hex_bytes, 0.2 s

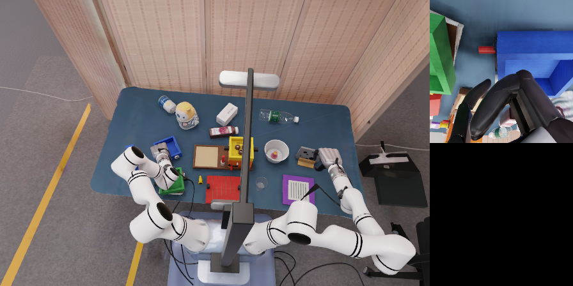R 467 1094 516, -41 90 14, 6 -12 99, 30, tips -17 92 123, -33 117 147, -32 73 91, -46 74 76, -62 80 65. L -233 1246 627, 45 87 22, -42 -1 91, 30, tips 17 90 118, 41 117 147, 35 74 84, 48 75 70, 64 78 60. Camera 1301, 1 87 49, 100 -1 0

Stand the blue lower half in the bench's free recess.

800800800800800800A408008008008008008008008008008008008008008008008017FA8428008008009AC800800800800800800800800800800800800800800800
